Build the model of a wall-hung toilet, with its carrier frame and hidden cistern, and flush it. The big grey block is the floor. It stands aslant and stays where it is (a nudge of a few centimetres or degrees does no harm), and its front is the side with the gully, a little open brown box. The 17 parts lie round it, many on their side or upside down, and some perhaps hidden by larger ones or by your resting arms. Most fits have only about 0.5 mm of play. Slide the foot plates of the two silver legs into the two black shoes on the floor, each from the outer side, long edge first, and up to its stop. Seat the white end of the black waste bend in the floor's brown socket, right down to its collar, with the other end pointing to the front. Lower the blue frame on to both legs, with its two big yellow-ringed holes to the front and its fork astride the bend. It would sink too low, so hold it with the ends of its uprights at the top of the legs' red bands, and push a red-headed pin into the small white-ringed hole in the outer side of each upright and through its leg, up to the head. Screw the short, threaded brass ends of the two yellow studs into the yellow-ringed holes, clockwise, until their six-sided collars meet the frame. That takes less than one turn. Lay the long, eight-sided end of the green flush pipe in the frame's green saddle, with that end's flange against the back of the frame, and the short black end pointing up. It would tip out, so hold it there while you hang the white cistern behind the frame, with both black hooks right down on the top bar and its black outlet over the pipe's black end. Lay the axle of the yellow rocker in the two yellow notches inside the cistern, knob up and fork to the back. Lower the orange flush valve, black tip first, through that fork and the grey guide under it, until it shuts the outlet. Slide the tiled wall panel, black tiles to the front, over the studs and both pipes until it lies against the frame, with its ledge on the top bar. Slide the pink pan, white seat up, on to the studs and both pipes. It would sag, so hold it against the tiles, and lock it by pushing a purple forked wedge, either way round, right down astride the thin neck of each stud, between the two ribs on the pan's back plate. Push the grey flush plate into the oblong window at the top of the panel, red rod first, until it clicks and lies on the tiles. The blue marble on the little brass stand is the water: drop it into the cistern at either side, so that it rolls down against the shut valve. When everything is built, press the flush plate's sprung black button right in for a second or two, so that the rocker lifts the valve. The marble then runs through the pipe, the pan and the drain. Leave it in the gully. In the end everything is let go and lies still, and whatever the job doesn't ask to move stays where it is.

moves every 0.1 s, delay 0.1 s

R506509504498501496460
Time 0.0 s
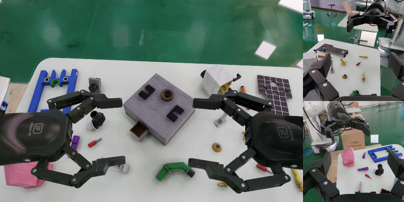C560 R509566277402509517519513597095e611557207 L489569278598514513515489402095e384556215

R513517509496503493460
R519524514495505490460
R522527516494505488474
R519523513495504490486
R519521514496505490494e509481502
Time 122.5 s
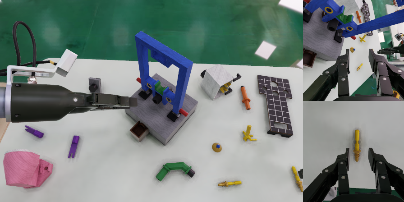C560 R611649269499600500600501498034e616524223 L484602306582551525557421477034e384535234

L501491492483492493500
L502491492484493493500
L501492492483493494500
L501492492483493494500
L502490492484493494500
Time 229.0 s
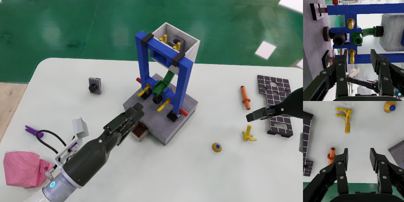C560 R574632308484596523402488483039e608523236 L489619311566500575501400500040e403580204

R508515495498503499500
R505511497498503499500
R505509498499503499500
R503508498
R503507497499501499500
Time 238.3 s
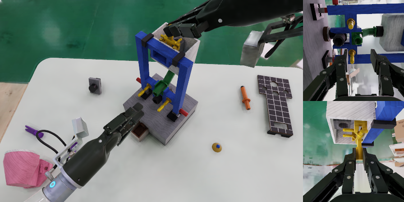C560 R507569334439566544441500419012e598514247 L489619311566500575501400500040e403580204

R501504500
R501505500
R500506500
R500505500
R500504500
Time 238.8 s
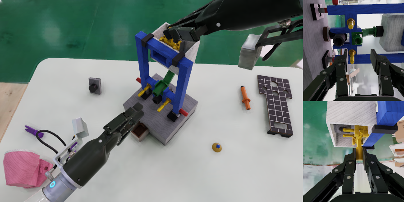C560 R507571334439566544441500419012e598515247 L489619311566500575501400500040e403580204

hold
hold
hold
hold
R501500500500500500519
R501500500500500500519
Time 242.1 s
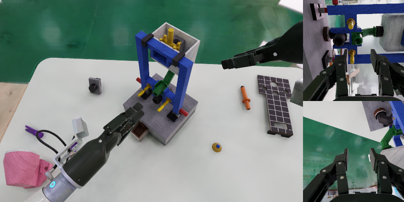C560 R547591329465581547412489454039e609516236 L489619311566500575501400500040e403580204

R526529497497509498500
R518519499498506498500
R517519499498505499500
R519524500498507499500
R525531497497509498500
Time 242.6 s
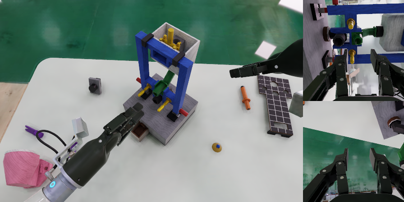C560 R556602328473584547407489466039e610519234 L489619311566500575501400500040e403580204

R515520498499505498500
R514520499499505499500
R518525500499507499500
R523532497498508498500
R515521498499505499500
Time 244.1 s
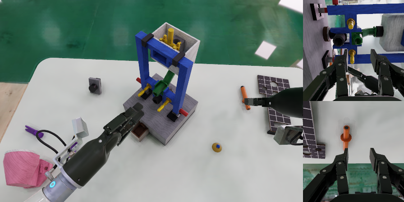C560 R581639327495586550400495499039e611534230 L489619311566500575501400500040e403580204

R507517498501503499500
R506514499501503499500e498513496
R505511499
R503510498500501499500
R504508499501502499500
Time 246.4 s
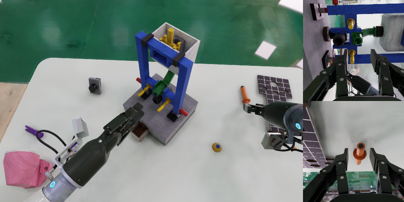C560 R587654330504582557400500508039e607546229 L489619311566500575501400500040e403580204

R498507502
R499506504
R499507504
R498508503
R498505501
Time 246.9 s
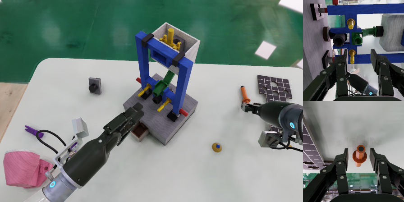C560 R587657332505582557400500508039e605548230 L489619311566500575501400500040e403580204

R497503499500500501466
R499502499500500501466
R500501498500500500477
R501500499500500500493
R501501499500500500493
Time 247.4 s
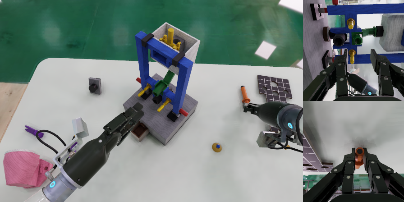C560 R586658332504582557400499508014e605549230 L489619311566500575501400500040e403580204

R501500500500500500493
hold
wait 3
R500488499
R500475499
R498461502499502503490
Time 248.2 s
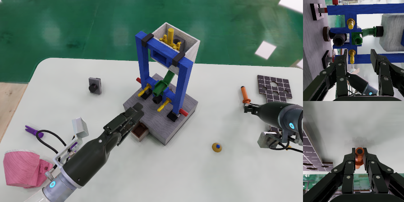C560 R585656331504582557400499508014e606547230 L489619311566500575501400500040e403580204

R497455503498503505490
R490452505498507510490
R485453505498510515490
R481454505498511516490
R483454504498512515490
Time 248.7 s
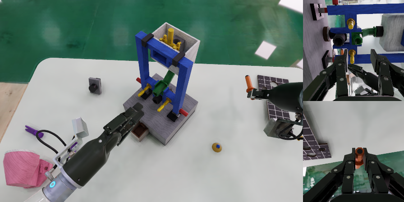C560 R580635332496585553403483519014e610536231 L489619311566500575501400500040e403580204

R481454503498512515490
R480454503498512515490
R480455503498513514490
R479455504498513514490
R477457504498512514490
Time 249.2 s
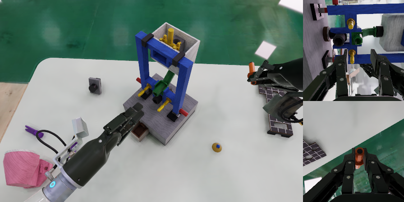C560 R571613332485585551418461542014e611527233 L489619311566500575501400500040e403580204

R477459504498512514490
R479462503497512513490
R478464503497511514490
R477466503497511514490e494494508
R478468502496512514490e493494509
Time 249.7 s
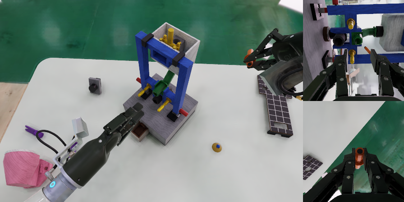C560 R560594333475583551442445561014e609520236 L489619311566500575501400500040e403580204

R478472501495511514490
R478471502495511514490
R477469503495511514490
R476469502494511513490
R477469502494511513490
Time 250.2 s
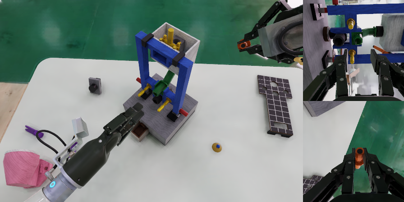C560 R551580334466580549473441576014e606516239 L489619311566500575501400500040e403580204

R476468502494510514490
R477469502494510514490
R477469502493511514490
R476469502493510513490e492479505
R476469502493510513490e492478504
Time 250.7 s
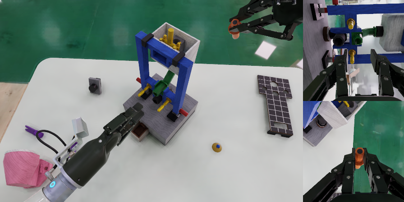C560 R540566335456577547504449586014e602510243 L489619311566500575501400500040e403580204

R477466503493510514490
R477467503493510513490
R477470501491510513490
R475468501491509513490
R476470501491509513490
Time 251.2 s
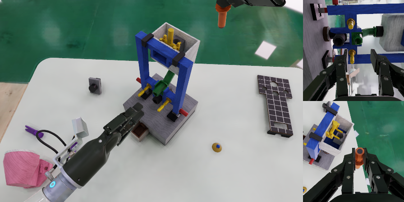C560 R531551336448572545532468589014e597501246 L489619311566500575501400500040e403580204

R475470500491509513490e488480503
R476477500490509513490e489483502
R476478502491509513490
R480498502493507509490
R486513502495504506490
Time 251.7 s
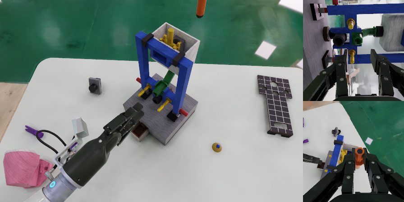C560 R520540336439567543552493585014e592495248 L489619311566500575501400500040e403580204

R491519502496502504490
R494516502497502504490
R494508501498501502490
R495506503e500499500
R494504504e498498501
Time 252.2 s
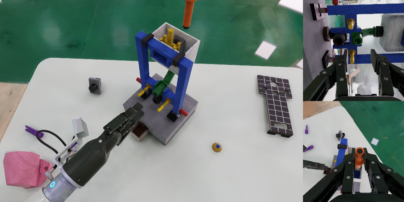C560 R516547337437566542556501583014e592500249 L489619311566500575501400500040e403580204

R493501504
R493502505
R494505505500501501490
R493505504
R496503503
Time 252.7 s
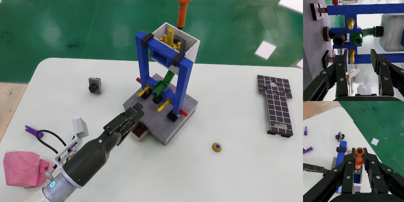C560 R513549339437565542556501583014e591500250 L489619311566500575501400500040e403580204

R498501502
hold
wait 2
R499503500
R500506500499500501490
R501507500
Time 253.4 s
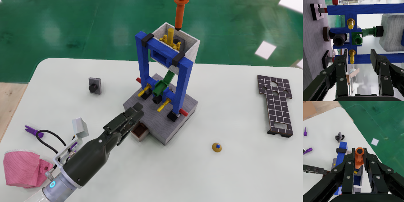C560 R512550340437565542556501583014e591501250 L489619311566500575501400500040e403580204

R501507500
R500506500
R501505501
R501505501
R500506500
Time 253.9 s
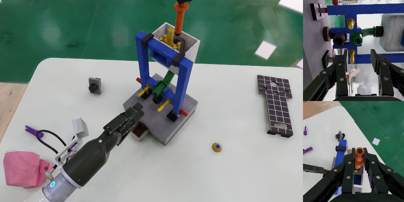C560 R513553340436565541556503583014e592503250 L489619311566500575501400500040e403580204

R500506500
R501506501
R501507501
R501506500
R501504500
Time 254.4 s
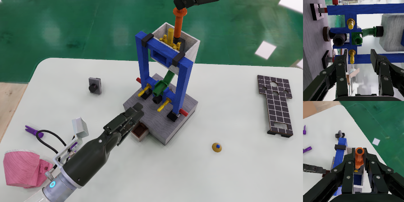C560 R512557340436565541556503583014e593505250 L489619311566500575501400500040e403580204

R500504501
R500504500
R500504500
R501503500
R501503500
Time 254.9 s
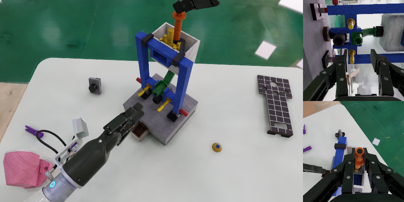C560 R512558340436565541556503583014e593506250 L489619311566500575501400500040e403580204

R501503500
R501504501
R501505501
R502507500
R502506499
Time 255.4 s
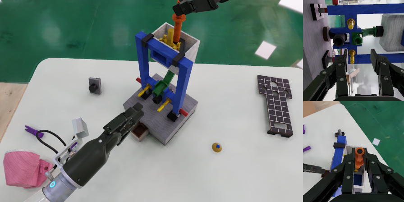C560 R512560340436565542557503582014e594507250 L489619311566500575501400500040e403580204

R501506499
R501507500
R501507500
R501507500
R500508500
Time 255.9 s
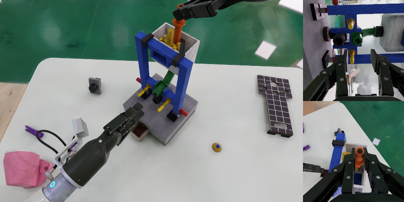C560 R513563340436565542557503582014e595509250 L489619311566500575501400500040e403580204

R500507499
R501507499
R501507500
R501507500
R500508500
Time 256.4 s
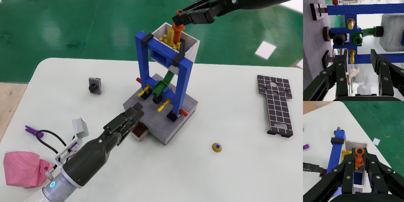C560 R512566340436565542557503582014e595511249 L489619311566500575501400500040e403580204

R501508500
R501507500
R500507499
R500508499
R501507500
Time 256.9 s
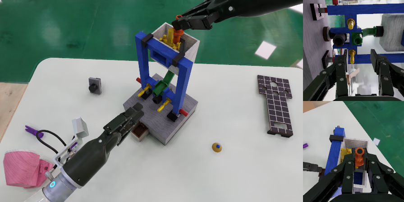C560 R512569340436565542556502583014e596513249 L489619311566500575501400500040e403580204

R501507500
R501508500
R501508499
R500507500
R500507500
